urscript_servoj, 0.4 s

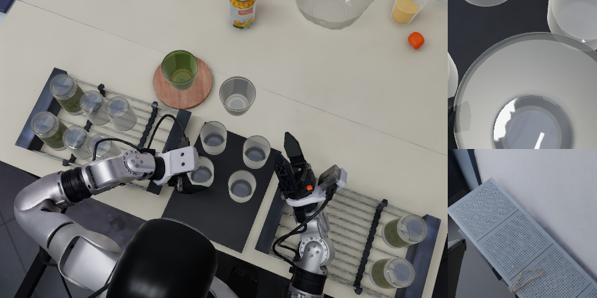R joints -16 -20 -2 -11 87 25 36, 309 -75 238, 52 61 60, 76 -2 -65, 73. L joints -21 63 -25 -34 -50 42 -20, 248 68 62, 36 -71 -61, -89 -46 1, 63. Camera 41 -69 1020, 27 11 -95, 38 -93 0
servoj([-0.2750, -0.3558, -0.0265, -0.1911, 1.5118, 0.4282, 0.6333]) # right
rq_move(30) # right
servoj([-0.3607, 1.1060, -0.4291, -0.5906, -0.8661, 0.7376, -0.3502]) # left
rq_move(61) # left

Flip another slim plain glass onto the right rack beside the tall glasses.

servoj([-0.2683, -0.3222, -0.0030, -0.1347, 1.4668, 0.3945, 0.6857]) # right
servoj([-0.3782, 1.1277, -0.3690, -0.6382, -0.9353, 0.7939, -0.3288]) # left
rq_move(201) # left
